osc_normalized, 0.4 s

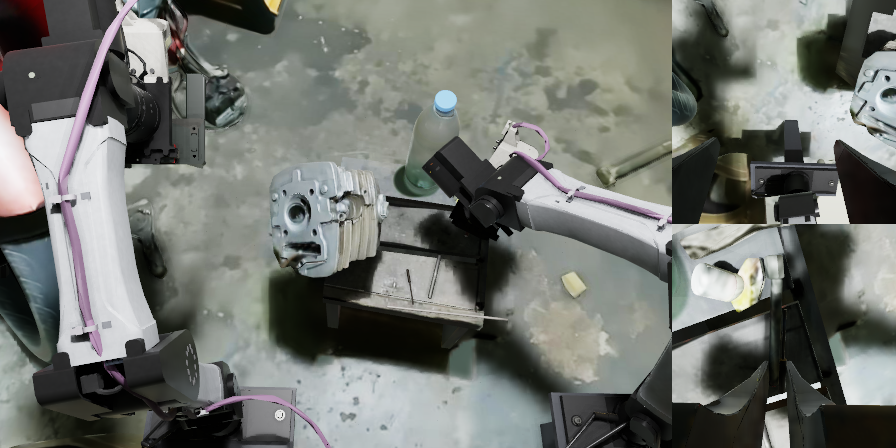R 314 -87 49, 48 -23 -84, -48 -88 -4, 13. L 276 356 302, 45 0 -89, 2 -100 1, 87. Camera -71 132 872, 41 1 -91, 2 -100 0

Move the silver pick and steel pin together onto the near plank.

[-0.006, 0.004, 0.000, 0.001, 0.003, 0.003, 1.00, 0.000, 0.000, 0.000, 0.000, 0.000, 0.000, -1.00]
